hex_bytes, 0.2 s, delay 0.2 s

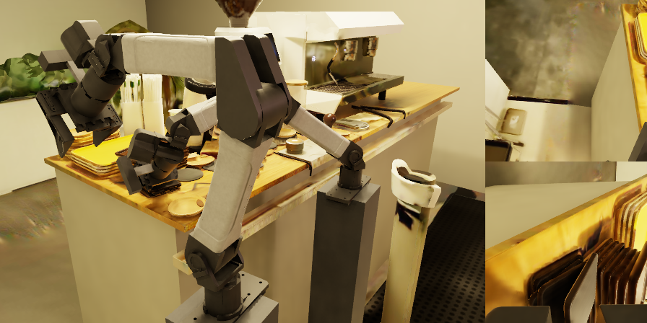R -225 428 1009, -50 63 60, -41 -78 48, 7. L -320 248 735, -63 64 44, 56 0 83, 74. Camera 481, 0 36 93, 100 0 0

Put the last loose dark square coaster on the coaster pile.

7FB8617C58008008006DE800800800800800800000
